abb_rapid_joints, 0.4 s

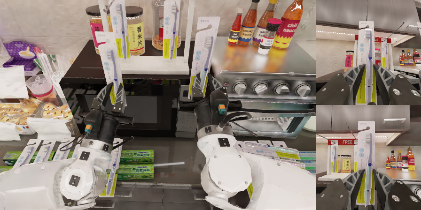R joints 6 -28 -6 -132 77 -8 -67, 520 -138 406, 97 7 25, 7 -100 0, 20. L joints 10 -34 6 -127 -54 -18 70, 515 106 366, 90 -12 41, -13 -99 0, 21. Camera 82 -42 696, 74 5 -68, 6 -100 0
T_ROB_R: MoveAbsJ [5.7,-28.1,-5.8,-132.2,77.2,-7.8,-67.5], vmax, fine, tool0;
T_ROB_R: g_MoveTo 20.2;
T_ROB_L: MoveAbsJ [10.0,-34.2,6.1,-127.2,-53.7,-18.1,69.5], vmax, fine, tool0;
T_ROB_L: g_MoveTo 20.6;

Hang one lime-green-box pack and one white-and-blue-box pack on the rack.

T_ROB_R: MoveAbsJ [7.2,-35.0,-3.6,-129.2,79.7,-7.5,-65.0], vmax, fine, tool0;
T_ROB_R: g_MoveTo 0.0;
T_ROB_L: MoveAbsJ [4.8,-32.5,2.3,-128.3,-59.7,-14.5,66.4], vmax, fine, tool0;
T_ROB_L: g_MoveTo 0.0;
